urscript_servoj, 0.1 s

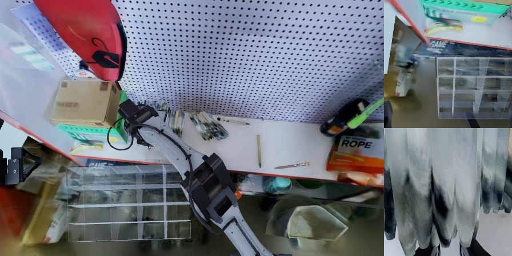R joints 40 145 134 -69 12 48, 428 83 40, 26 -6 -96, -16 -99 2, 20. L joints 34 84 103 -87 15 31, 266 358 297, 45 -1 -89, 0 -100 1, 98. Camera 108 -30 706, 48 -2 -88, -5 -100 0
servoj([0.6968, 2.5368, 2.3309, -1.1985, 0.2165, 0.8390]) # right
rq_move(202) # right
servoj([0.6005, 1.4628, 1.8039, -1.5249, 0.2665, 0.5426]) # left
rq_move(0) # left

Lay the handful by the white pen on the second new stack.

servoj([0.7277, 2.3972, 2.1358, -1.0949, 0.2545, 0.8465]) # right
rq_move(205) # right
